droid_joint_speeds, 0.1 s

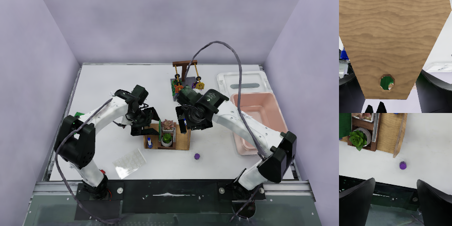R joints 48 88 88 -73 12 35, 209 -91 194, 34 7 -94, 20 -98 0, 71. L joints -29 97 69 -54 20 -117, 265 65 99, -3 -36 -93, 100 -4 -1, 72. Camera -174 6 948, 52 0 -86, 0 -100 0

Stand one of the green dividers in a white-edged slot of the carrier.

[0.00, 0.00, 0.00, 0.00, 0.00, 0.00, 0.22, 0.00, 0.00, 0.00, 0.00, 0.00, 0.00, 0.67]
